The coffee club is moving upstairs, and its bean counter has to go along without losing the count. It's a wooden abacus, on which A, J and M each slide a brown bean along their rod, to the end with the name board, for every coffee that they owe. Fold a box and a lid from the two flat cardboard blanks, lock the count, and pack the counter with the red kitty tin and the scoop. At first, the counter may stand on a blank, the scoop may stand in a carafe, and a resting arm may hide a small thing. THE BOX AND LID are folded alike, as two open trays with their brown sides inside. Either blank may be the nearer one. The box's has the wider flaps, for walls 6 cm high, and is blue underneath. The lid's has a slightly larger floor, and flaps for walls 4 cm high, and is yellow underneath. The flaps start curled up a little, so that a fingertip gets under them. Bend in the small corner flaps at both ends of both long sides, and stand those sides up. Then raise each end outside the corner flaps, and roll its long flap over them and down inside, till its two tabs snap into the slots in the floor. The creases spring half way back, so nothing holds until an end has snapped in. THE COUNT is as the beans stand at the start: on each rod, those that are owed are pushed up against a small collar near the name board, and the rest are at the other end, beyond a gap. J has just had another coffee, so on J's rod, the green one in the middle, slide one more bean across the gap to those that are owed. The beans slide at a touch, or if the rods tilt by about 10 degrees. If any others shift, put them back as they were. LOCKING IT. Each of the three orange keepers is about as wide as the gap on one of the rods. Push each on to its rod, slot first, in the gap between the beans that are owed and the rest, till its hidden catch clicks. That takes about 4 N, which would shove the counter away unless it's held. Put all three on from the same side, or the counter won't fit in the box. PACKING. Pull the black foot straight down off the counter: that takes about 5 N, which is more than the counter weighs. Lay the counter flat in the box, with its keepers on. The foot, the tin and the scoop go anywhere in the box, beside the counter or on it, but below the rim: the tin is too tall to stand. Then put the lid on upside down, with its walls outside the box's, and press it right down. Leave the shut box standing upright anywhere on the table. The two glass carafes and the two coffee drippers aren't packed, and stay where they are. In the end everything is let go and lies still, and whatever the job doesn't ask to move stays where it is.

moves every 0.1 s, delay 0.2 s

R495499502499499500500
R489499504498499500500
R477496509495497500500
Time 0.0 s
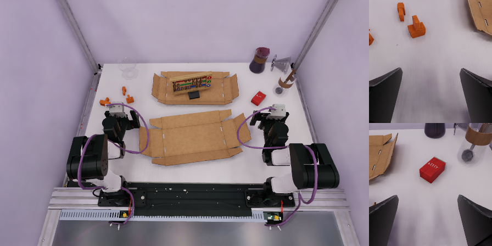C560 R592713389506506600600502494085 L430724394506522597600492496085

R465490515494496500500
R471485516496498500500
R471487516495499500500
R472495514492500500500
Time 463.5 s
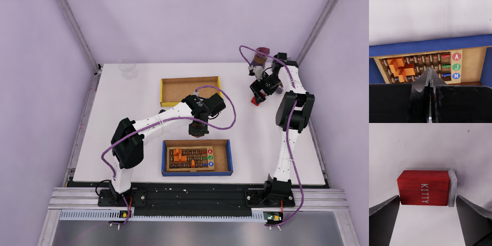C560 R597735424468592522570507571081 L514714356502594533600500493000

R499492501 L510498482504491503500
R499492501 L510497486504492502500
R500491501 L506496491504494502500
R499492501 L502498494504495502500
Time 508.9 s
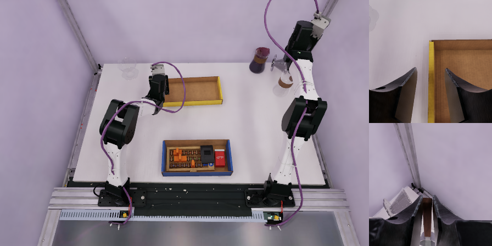C560 R641669445573520565566501425013 L465723438494534594600502506040

R502487498
R501486499
R502486499503501500490
R502486499503501499490
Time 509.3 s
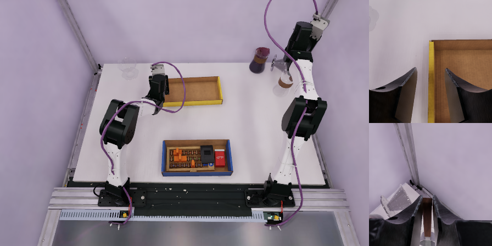C560 R641671445573522565567500425013 L465723438494534594600502506040

R502486499503501499490
R502486499503501499490
R502486499503501500490
R502486499503501500490
R502486499503501499490
R502486498503501499490
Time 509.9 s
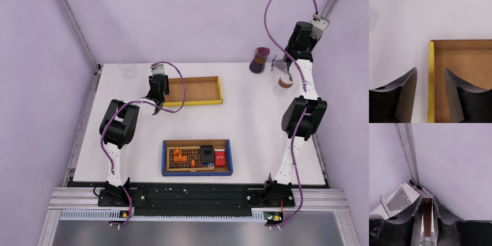C560 R641671445573522565567500425013 L465723438494534594600502506040

R501486498503501499490
R502486498503501499490
R502486498503501499490
R502486498503501499490
R502486498503501499490
R502486498503501499490
R501486498503501500490
R501487498503501500490
R501488498503501500490
R501494498
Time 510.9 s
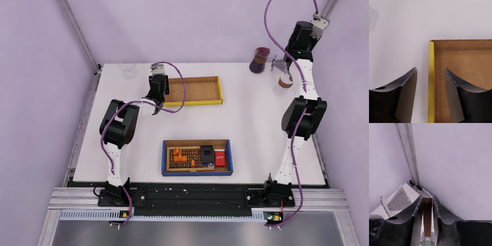C560 R641669445573521565567501425013 L465723438494534594600502506040

R501495498
R501495498
R496495494500499500490
R492495490498497499490
R480496481495492499490
R469493473493487498490
